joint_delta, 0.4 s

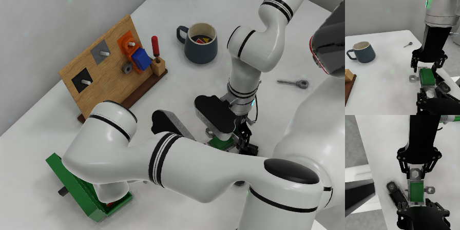R joints 73 107 28 85 66 -75 -166, 209 -18 76, -1 -1 -100, 98 -21 0, 54. L joints -73 -90 40 -66 -52 -49 164, 225 58 69, -15 -70 -70, -98 21 1, 32. Camera -31 463 1079, 33 -37 -87, -75 -66 0

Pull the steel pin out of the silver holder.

R527464530546533470467480 L500500500500500500500488
